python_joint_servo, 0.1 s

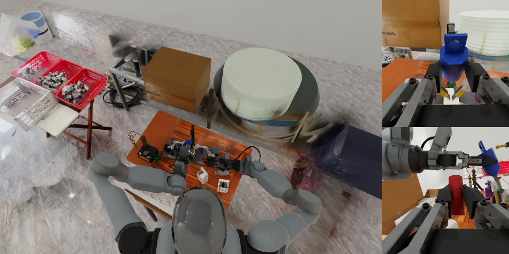R joints -16 43 -49 71 81 27 -66, 466 -37 183, 9 99 15, 98 -6 -17, 21. L joints 156 55 -84 -117 -78 -27 -73, 567 57 208, 96 -19 -21, -20 -98 0, 34. Camera -110 4 1338, 57 3 -82, 3 -100 -2
right.servo_j([-0.273, 0.746, -0.860, 1.238, 1.406, 0.477, -1.147])
right.gripper.move(0.021)
left.servo_j([2.717, 0.967, -1.468, -2.035, -1.353, -0.474, -1.272])
left.gripper.move(0.034)

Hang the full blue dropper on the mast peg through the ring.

right.gripper.move(0.000)
left.servo_j([2.722, 0.970, -1.466, -2.026, -1.351, -0.477, -1.266])
left.gripper.move(0.000)
